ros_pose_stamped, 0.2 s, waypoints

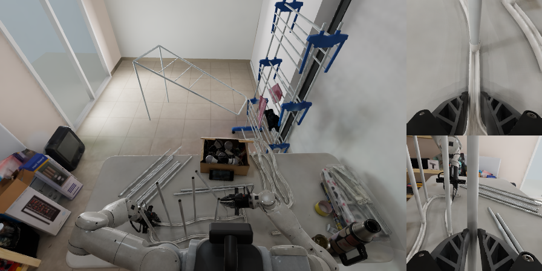R 344 -20 162, 9 94 -33, 99 -7 8, 11. L 267 343 13, -2 -53 -85, -100 3 0, 14. Camera -107 80 1196, 68 1 -74, 3 -100 1
right_pose: {position: {x: 0.3440, y: -0.0196, z: 0.1625}, orientation: {x: -0.581, y: -0.574, z: -0.442, w: 0.371}}
right_gripper: {position: 0.0115}
left_pose: {position: {x: 0.2675, y: 0.3431, z: 0.0135}, orientation: {x: 0.667, y: -0.691, z: 0.194, w: 0.198}}
left_gripper: {position: 0.0145}

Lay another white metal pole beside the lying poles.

right_pose: {position: {x: 0.3673, y: -0.0148, z: 0.1548}, orientation: {x: -0.607, y: -0.621, z: -0.399, w: 0.296}}
right_gripper: {position: 0.0000}
left_pose: {position: {x: 0.2666, y: 0.3433, z: 0.0129}, orientation: {x: 0.668, y: -0.691, z: 0.192, w: 0.199}}
left_gripper: {position: 0.0000}
